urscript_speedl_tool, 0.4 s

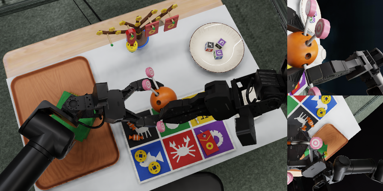R 56 715 142, -85 51 -15, -51 -70 49, 5. L 59 758 194, 96 21 18, 18 0 -98, 76. Camera 877, 0 96 26, 100 0 0

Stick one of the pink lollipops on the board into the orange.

speedl(in_tool([-0.025, 0.001, 0.000, 0.00, 0.00, 0.00]), a=5) # right
rq_move(255) # right
speedl(in_tool([-0.001, 0.000, 0.000, 0.00, 0.00, 0.00]), a=5) # left
rq_move(173) # left
